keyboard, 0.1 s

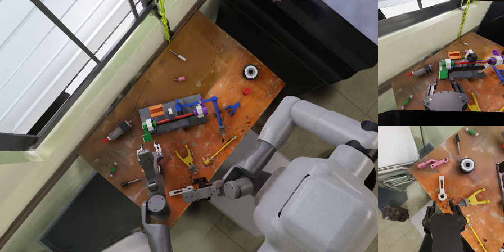R 40 1273 -167, -51 85 -13, -24 0 97, 44. L -138 1184 6, -21 57 79, 96 -2 26, 42. Camera 1330, 1 100 7, 100 -1 0

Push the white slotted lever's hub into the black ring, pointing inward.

R> a3 f5 s1
